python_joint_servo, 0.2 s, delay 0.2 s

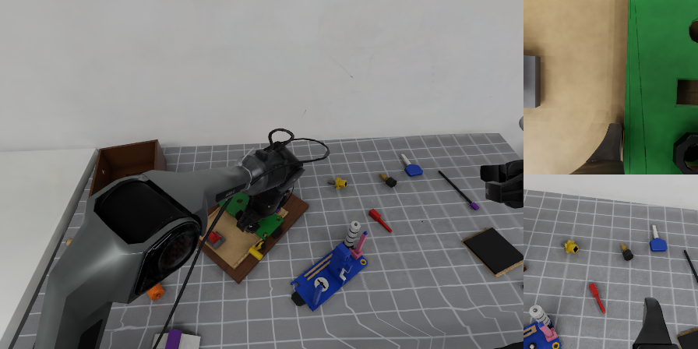R joints 7 48 -45 -6 40 3, 268 -278 298, 77 3 -64, 10 -99 7, 37. L joints -40 133 -95 17 61 -100, 380 64 30, 17 19 -97, 75 -66 0, 67. Camera 11 38 597, 66 2 -75, 0 -100 -3
right.servo_j([0.114, 0.846, -0.794, -0.101, 0.700, 0.048])
right.gripper.move(0.037)
left.servo_j([-0.705, 2.314, -1.661, 0.305, 1.058, -1.751])
left.gripper.move(0.067)

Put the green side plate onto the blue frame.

right.gripper.move(0.036)
left.servo_j([-0.735, 2.230, -1.644, 0.301, 1.095, -1.644])
left.gripper.move(0.026)
